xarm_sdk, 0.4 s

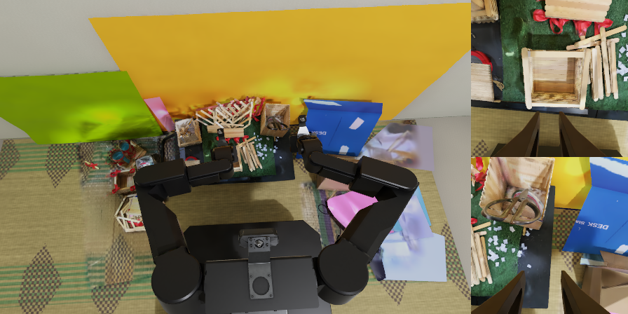R 498 -224 228, 58 1 -82, 7 -100 4, 34. L 457 78 174, 31 -1 -95, 9 -100 4, 19. Camera 58 57 1240, 35 -2 -94, -6 -100 0
right.set_servo_cartesian([498.2, -224.2, 227.6, 177.3, -35.2, 5.4])
right.set_gripper_position(292)
left.set_servo_cartesian([457.0, 77.9, 173.6, 177.8, -18.2, 5.7])
left.set_gripper_position(158)

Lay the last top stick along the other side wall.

right.set_servo_cartesian([498.3, -224.0, 227.7, 177.2, -35.2, 5.4])
right.set_gripper_position(284)
left.set_servo_cartesian([437.5, 85.1, 179.4, 178.0, -20.2, 5.0])
left.set_gripper_position(162)
